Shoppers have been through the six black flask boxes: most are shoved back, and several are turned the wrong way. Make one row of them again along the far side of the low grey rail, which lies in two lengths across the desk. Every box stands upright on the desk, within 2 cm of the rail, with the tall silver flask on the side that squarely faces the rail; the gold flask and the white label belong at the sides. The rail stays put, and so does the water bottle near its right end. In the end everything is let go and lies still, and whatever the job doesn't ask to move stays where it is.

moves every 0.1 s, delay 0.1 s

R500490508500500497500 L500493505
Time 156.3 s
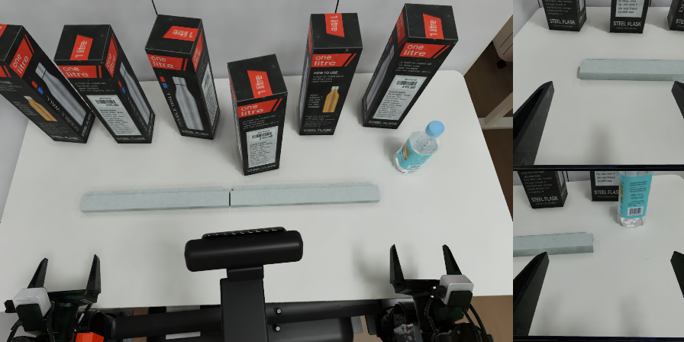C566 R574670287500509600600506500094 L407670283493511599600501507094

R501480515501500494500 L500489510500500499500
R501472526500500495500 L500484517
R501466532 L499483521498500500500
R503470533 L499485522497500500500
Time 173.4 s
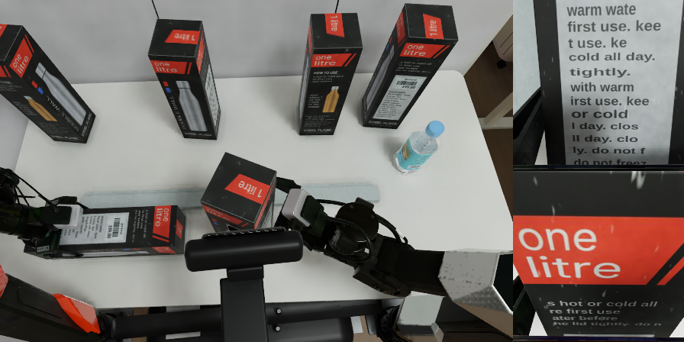C566 R491637299409500540540499591094 L403685298547588505503504400093

R499518500496500494500 L505504494495500496500
R499517500496499495500 L504503496497500497500
R499512500498499497500 L502502497
R499508501 L501501497
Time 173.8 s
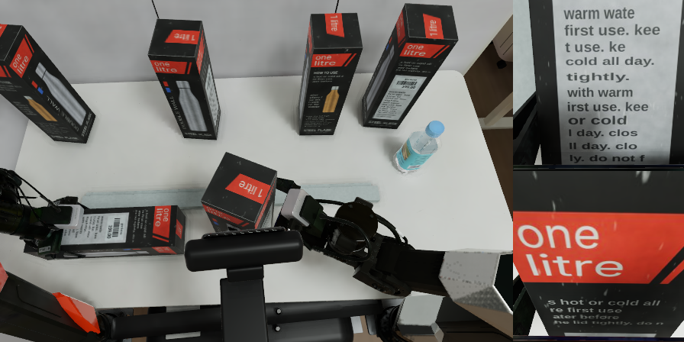C566 R490640299408503540540499592094 L404686298549587503503502400093

R500506500 L501500498
R500503500
hold
hold
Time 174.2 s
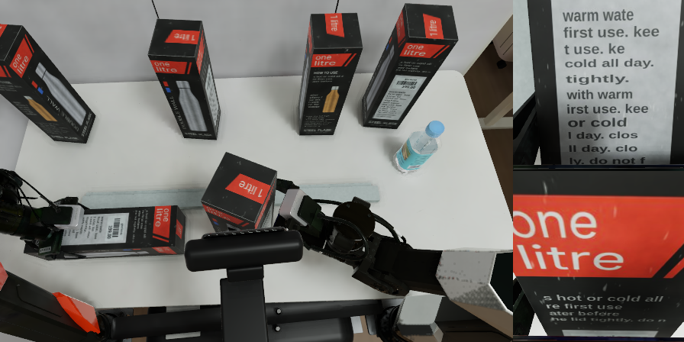C566 R490641299408504540540499592094 L404686298550587502503501400094

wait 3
R503500498 L500499501
R507500497 L500497502
R509499496 L501489502500500502500
R509498495 L502482501500500504500
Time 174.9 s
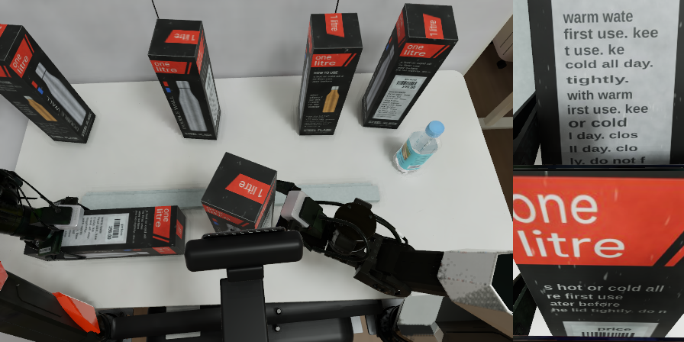C566 R492642299408505540540500592094 L405685297550586501503499400094

R509498495 L509477502502501508500
R509499496 L515473503503501512500
R509498496 L521474504504503513500
R509499496 L524477504505504513500
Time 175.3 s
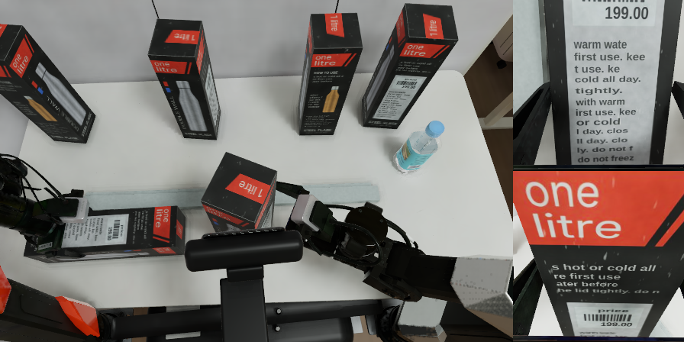C566 R495642297408505540540500592094 L409677297539592498506495400094

R510498495 L526482503505504513500
R510499495 L527485503505505512500
R509498496 L529488503505505512500
R509499496 L529490503504505512500
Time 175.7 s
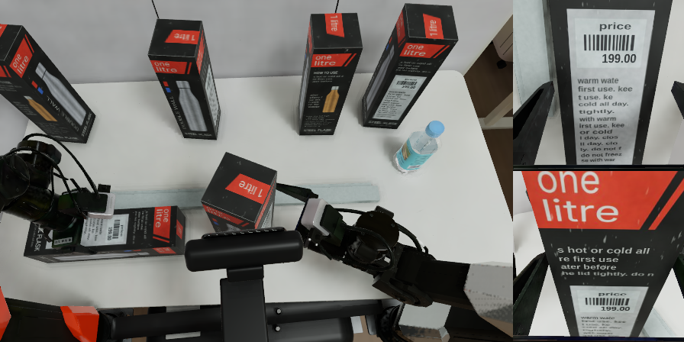C566 R499641295408505539540500592094 L417672297521598498508496400094

R509499496 L531492503504506511500
R508499496 L530494503503505509500
R505499497 L523497502502505506500
R504499498 L519500503501505505500
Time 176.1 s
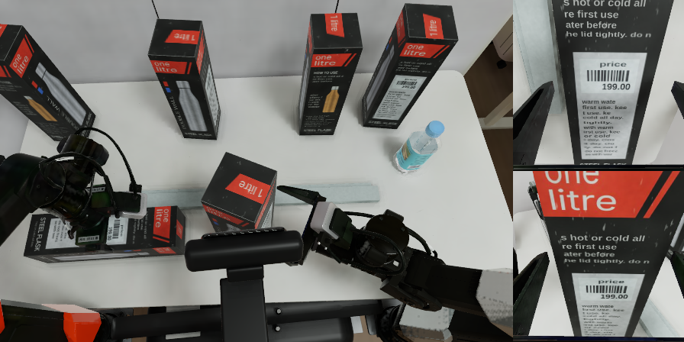C566 R501641294408505540540500592094 L426669298507600500506500400094

R504499498 L517502503501503505500
R504498498 L516502503501502505500
R503499498 L513502502501502504500
R503499499 L511502502501502503500
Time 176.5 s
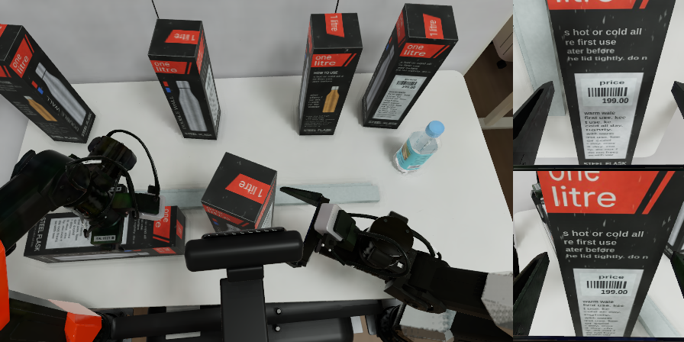C566 R502641294408505540540500592094 L431670298500600500504500400094

R503499499 L510503503
R503498499 L510504503501501502500
R503499498 L510504503501500502500
R503499499 L509503503
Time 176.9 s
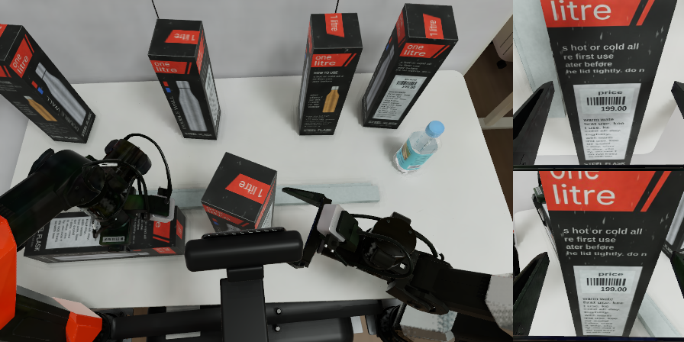C566 R503641293408505540540500592094 L433672297496600499504499400094

R502499499 L506501504
L504500504
L503499504
L503499504
